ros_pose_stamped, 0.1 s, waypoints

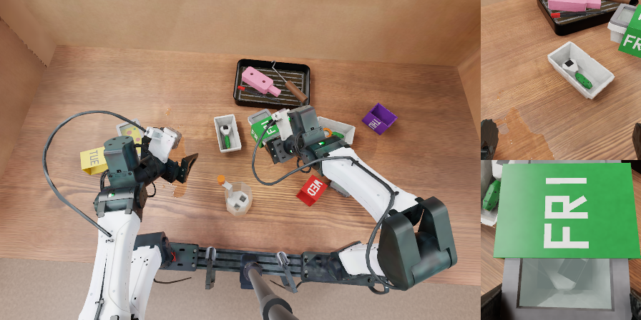R 334 -65 118, 46 33 -83, 54 -84 -3, 70. L 266 206 186, 73 -43 -54, -48 -88 5, 94. Camera -19 39 858, 37 1 -93, 6 -100 1
right_pose: {position: {x: 0.3345, y: -0.0646, z: 0.1179}, orientation: {x: -0.918, y: -0.265, z: -0.278, w: 0.099}}
right_gripper: {position: 0.0704}
left_pose: {position: {x: 0.2663, y: 0.2058, z: 0.1856}, orientation: {x: 0.852, y: -0.205, z: 0.461, w: 0.139}}
left_gripper: {position: 0.0940}

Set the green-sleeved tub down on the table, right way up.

right_pose: {position: {x: 0.3385, y: -0.0755, z: 0.1091}, orientation: {x: -0.944, y: -0.143, z: -0.293, w: 0.047}}
right_gripper: {position: 0.0298}
left_pose: {position: {x: 0.2634, y: 0.2439, z: 0.1766}, orientation: {x: 0.889, y: -0.078, z: 0.446, w: 0.074}}
left_gripper: {position: 0.0948}
